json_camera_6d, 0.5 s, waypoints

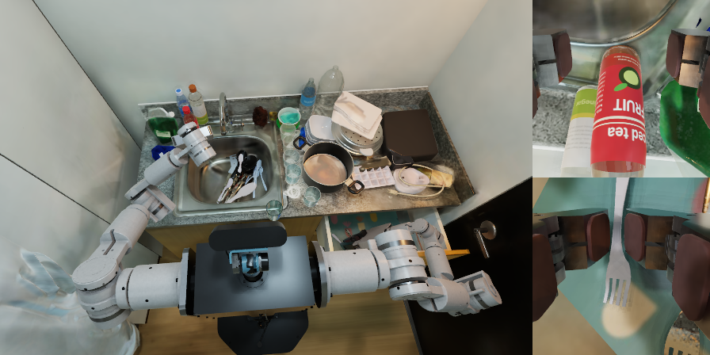R 427 368 1555, -52 36 78, 69 -36 63, 23. L -328 -165 1354, -16 -2 99, -94 30 -14, 93. Camera 1571, 0 -46 -89
{"right": {"position": [0.427, 0.368, 1.555], "rotation": [-0.502, -0.862, 0.066, 0.693, -0.355, 0.628], "gripper": 0.023}, "left": {"position": [-0.328, -0.165, 1.354], "rotation": [0.290, 0.955, 0.069, -0.944, 0.297, -0.142], "gripper": 0.093}}

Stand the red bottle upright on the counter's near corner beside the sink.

{"right": {"position": [0.426, 0.367, 1.552], "rotation": [-0.501, -0.863, 0.066, 0.693, -0.354, 0.628], "gripper": 0.034}, "left": {"position": [-0.331, -0.164, 1.356], "rotation": [0.297, 0.953, 0.064, -0.942, 0.303, -0.144], "gripper": 0.093}}
